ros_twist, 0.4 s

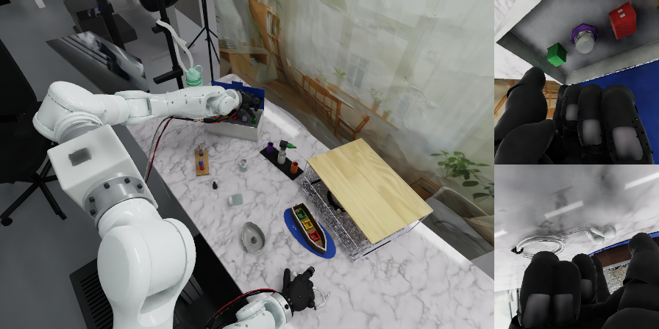R 318 -346 30, 51 64 -57, -78 63 0, 48, tips -10 -114 196, 12 -164 198, 11 -119 114, 15 -111 103, 21 -115 96. L 636 284 123, 24 -33 -91, 80 60 0, 31, tips -30 135 201, -22 166 201, -11 118 119, -7 114 105, 2 117 92. Camera 42 -428 964, 37 47 -80, 79 -61 0

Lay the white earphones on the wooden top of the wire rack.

right_twist: {linear: {x: -0.002, y: 0.000, z: -0.030}, angular: {x: 0.00, y: 0.00, z: 0.00}}
right_gripper: {position: 0.047}
right_thumb: {thumb_x: 0.000, thumb_y: 0.000, thumb_z: 0.000}
right_index: {index_x: 0.000, index_y: 0.000, index_z: 0.000}
right_middle: {middle_x: 0.000, middle_y: 0.000, middle_z: 0.000}
right_ring: {ring_x: 0.000, ring_y: 0.000, ring_z: 0.000}
right_little: {little_x: 0.000, little_y: 0.000, little_z: 0.000}
left_twist: {linear: {x: 0.000, y: 0.000, z: 0.000}, angular: {x: 0.00, y: 0.00, z: 0.00}}
left_gripper: {position: 0.034}
left_thumb: {thumb_x: 0.000, thumb_y: 0.000, thumb_z: 0.000}
left_index: {index_x: 0.000, index_y: 0.000, index_z: 0.000}
left_middle: {middle_x: 0.000, middle_y: 0.000, middle_z: 0.000}
left_ring: {ring_x: 0.000, ring_y: 0.000, ring_z: 0.000}
left_little: {little_x: 0.000, little_y: 0.000, little_z: 0.000}
